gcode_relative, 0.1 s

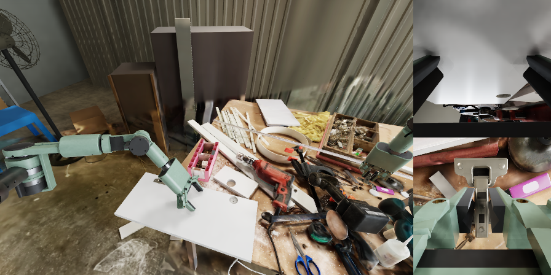R 602 -698 57, 22 -23 -95, -70 -71 1, 15. L 512 36 22, -18 -55 -82, 95 -32 0, 75. Base. Camera 101 -1 661, 79 0 -61, -1 -100 0

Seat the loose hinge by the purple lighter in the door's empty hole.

T1 G91 G1 X-1.0 Y0.8 Z1.4 A0.0 B0.0 C0.0 S0.0
